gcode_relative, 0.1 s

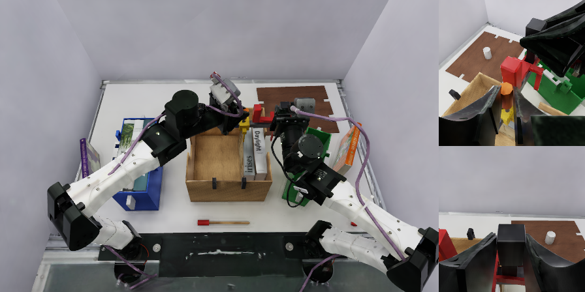R 311 -173 358, 99 1 13, 1 -100 2, 26. L 293 -58 368, 49 -87 -7, -87 -49 -2, 15. Camera -162 15 944, 51 -1 -86, -1 -100 0

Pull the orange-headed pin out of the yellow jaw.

T1 G91 G1 X0.0 Y0.0 Z0.0 A0.0 B0.0 C0.0 S0.0
T2 G91 G1 X-5.4 Y1.8 Z-1.1 A1.2 B0.0 C-0.5 S0.0
